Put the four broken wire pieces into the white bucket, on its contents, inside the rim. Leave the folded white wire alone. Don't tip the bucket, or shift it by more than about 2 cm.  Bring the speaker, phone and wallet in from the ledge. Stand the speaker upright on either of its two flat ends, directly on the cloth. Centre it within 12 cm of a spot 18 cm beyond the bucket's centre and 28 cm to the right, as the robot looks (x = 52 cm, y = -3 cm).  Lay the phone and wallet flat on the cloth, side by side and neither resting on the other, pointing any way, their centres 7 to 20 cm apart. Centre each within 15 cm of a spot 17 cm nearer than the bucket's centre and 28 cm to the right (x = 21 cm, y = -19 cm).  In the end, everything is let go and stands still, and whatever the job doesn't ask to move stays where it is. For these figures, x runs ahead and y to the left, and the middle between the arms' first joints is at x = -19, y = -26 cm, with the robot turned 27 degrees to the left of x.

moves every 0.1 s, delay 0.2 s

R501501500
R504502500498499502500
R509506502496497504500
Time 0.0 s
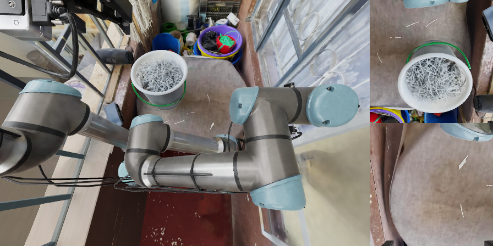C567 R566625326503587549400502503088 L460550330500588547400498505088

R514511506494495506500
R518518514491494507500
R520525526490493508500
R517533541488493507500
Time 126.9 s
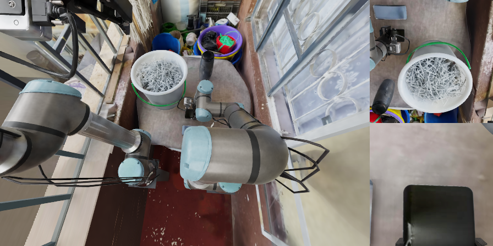C567 R511721361486599500505500600066 L460550330500588547400498505088

R500506500
R500506500
R500505501
R500505501
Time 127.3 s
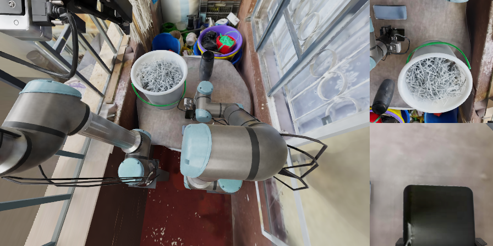C567 R511722361486599500505500600066 L460550330500588547400498505088

R500505501
R500504500
R500504500
R500503500
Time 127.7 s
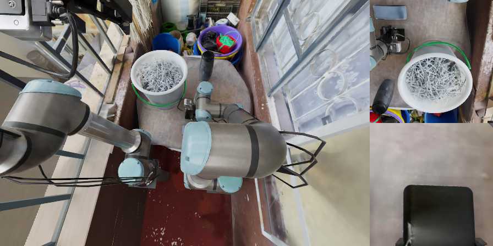C567 R511723361486599500505500600066 L460550330500588547400498505088

R500504500
R500504500
R500504500
R500504500
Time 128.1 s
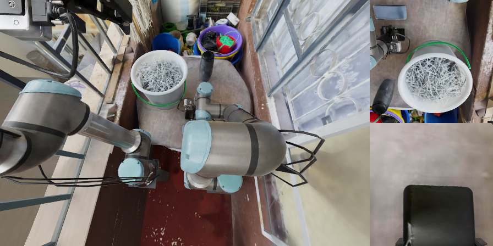C567 R511724361486599500505500600066 L460550330500588547400498505088

R500504501
R500504501
R500503501
hold
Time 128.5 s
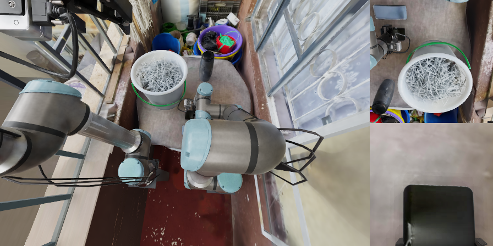C567 R511725361486599500505500600066 L460550330500588547400498505088

hold
hold
R500500500500500500522
R500500500500500500522
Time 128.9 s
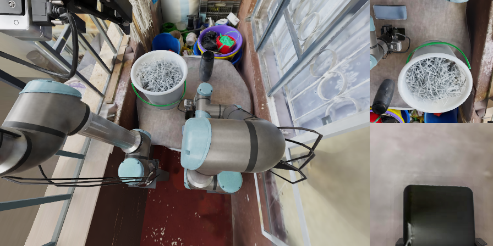C567 R511726361486599500505500600066 L460550330500588547400498505088

R500499500500500500522
R500499500500500500522
R500493500500500500515
R500487500
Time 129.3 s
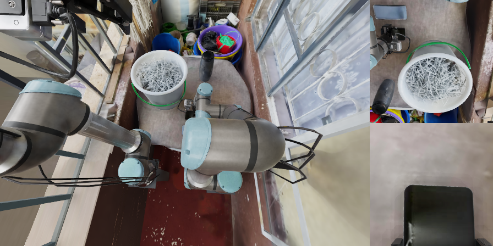C567 R511726362486599500505500600080 L460550330500588547400498505088

R500481500
R500477501
R500475501
R500476501
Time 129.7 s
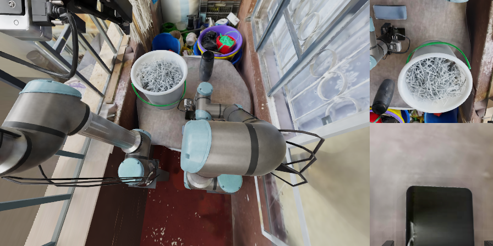C567 R511724361486599500505501600087 L460550330500588547400498505088

R500475501
R500475501
R500475501
R500474500
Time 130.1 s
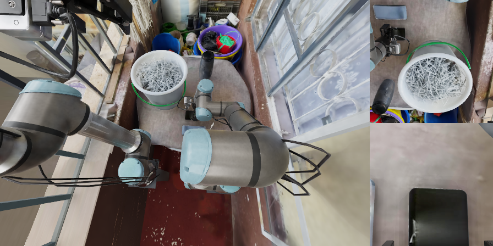C567 R511718361486599500505501600087 L460550330500588547400498505088

R500474500
R500474500
R500474501
R500476501
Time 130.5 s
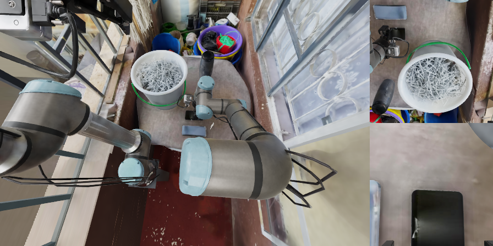C567 R511713361486599500505501600087 L460550330500588547400498505088

R500476501
R500476501
R500475500
R500475500
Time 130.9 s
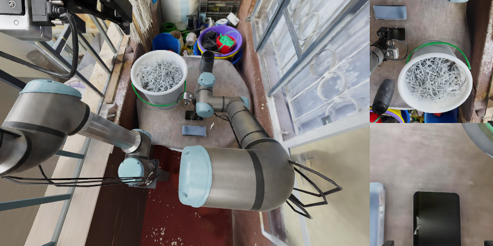C567 R511707361486599500505501600087 L460550330500588547400498505088

R500474500
R500474500
R500473501
R500476501
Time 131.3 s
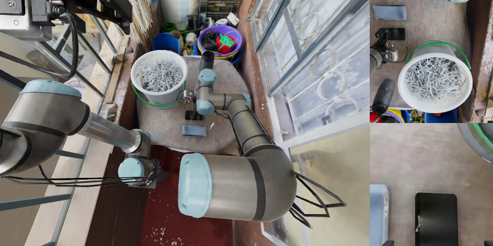C567 R511701361486599500505501600087 L460550330500588547400498505088

R500482501
R500488500
R500493500
R500496500
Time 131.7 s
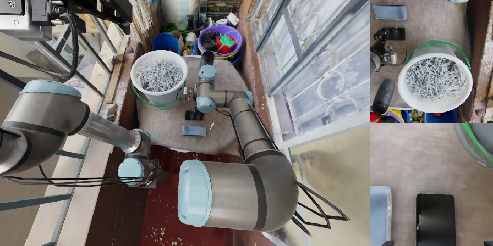C567 R511696361486599500505501600087 L460550330500588547400498505088

R500497500
R500498501
R500498501
hold
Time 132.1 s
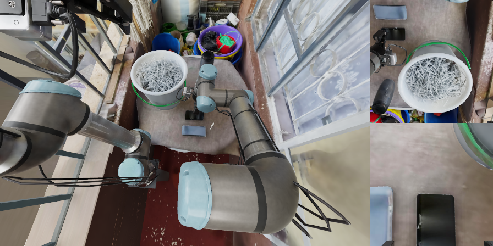C567 R511695361486599500505501600087 L460550330500588547400498505088

hold
hold
hold
hold
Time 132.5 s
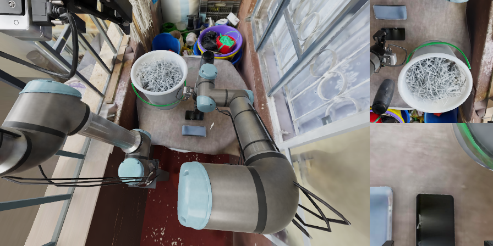C567 R511695361486599500505500600087 L460550330500588547400498505088

hold
hold
hold
hold
